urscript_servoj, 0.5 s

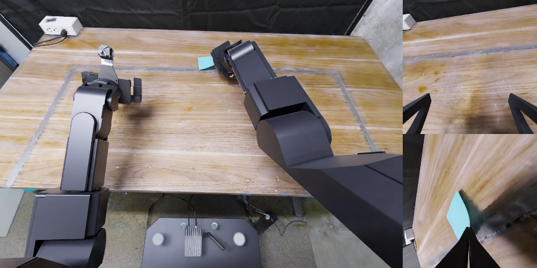R joints -49 -8 13 -41 -68 -38 27, 793 -35 31, 64 32 -69, -51 -49 -71, 0. L joints 10 -10 0 101 2 -1 -53, 617 266 95, 85 8 -51, 0 -99 -15, 99. Torso joints 32. Base. Camera 217 27 492, 49 -1 -87, 1 -100 2
servoj([-0.8563, -0.1381, 0.2196, -0.7087, -1.1871, -0.6634, 0.4648]) # right
rq_move(255) # right
servoj([0.1830, -0.1827, 0.0002, 1.7705, 0.0407, -0.0184, -0.9265]) # left
rq_move(2) # left
set_torso([0.032])
set_base([0.000, 0.000, 0.0000])

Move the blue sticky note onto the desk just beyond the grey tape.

servoj([-0.8860, -0.1387, 0.2631, -0.6287, -1.2765, -0.6190, 0.4191]) # right
